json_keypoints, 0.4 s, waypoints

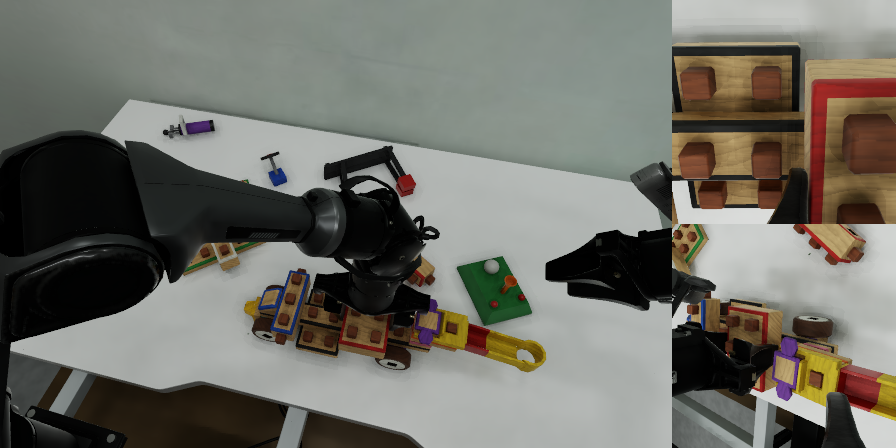R 289 -234 225, 14 63 -76, 9 -78 -62, 41. L 253 -18 94, 0 0 -100, -1 -100 0, 63. Camera 21 -22 643, 56 12 -82, 21 -98 0
{"right": {"points": [272.1, -309.3, 317.1, 286.5, -210.0, 244.4, 291.8, -257.7, 206.2]}, "left": {"points": [253.8, -18.4, 213.6, 253.3, -59.9, 93.5, 253.7, 23.3, 93.6]}}

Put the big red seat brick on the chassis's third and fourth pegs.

{"right": {"points": [272.1, -309.3, 317.0, 286.4, -210.0, 244.4, 291.8, -257.8, 206.1]}, "left": {"points": [254.6, -17.3, 208.2, 253.7, -38.2, 88.1, 253.9, 4.6, 88.3]}}
